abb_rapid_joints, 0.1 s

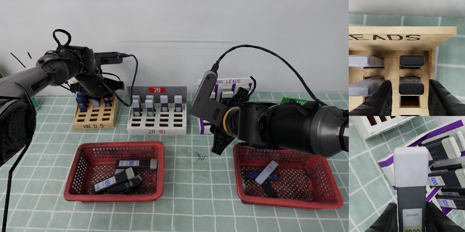R joints 40 99 -61 -58 30 20, 389 -78 141, 68 5 -73, 67 -42 61, 22. L joints -5 133 -108 2 43 -10, 555 246 74, 43 2 -90, 5 -100 0, 27. Camera 18 26 553, 68 1 -73, 0 -100 -2
T_ROB_R: MoveAbsJ [40.1,99.0,-61.2,-58.2,29.6,20.2], vmax, fine, tool0;
T_ROB_R: g_MoveTo 21.9;
T_ROB_L: MoveAbsJ [-5.2,132.5,-107.6,2.0,43.4,-10.0], vmax, fine, tool0;
T_ROB_L: g_MoveTo 27.3;

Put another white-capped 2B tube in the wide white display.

T_ROB_R: MoveAbsJ [43.3,101.4,-61.8,-66.2,25.7,25.4], vmax, fine, tool0;
T_ROB_R: g_MoveTo 1.8;
T_ROB_L: MoveAbsJ [-5.8,126.9,-105.0,-0.1,47.3,-10.2], vmax, fine, tool0;
T_ROB_L: g_MoveTo 26.9;
